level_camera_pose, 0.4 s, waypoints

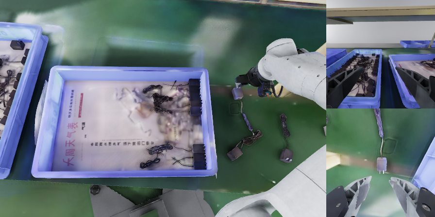R 367 770 405, -2 98 18, -99 1 -16, 48. L -515 607 36, 1 25 97, 100 2 -1, 79. Camera 868, 5 93 35, 100 -5 0
R592693351498598518401501484048 L371652259501525597600502499079

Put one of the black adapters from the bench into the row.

R591706353498598518401500484032
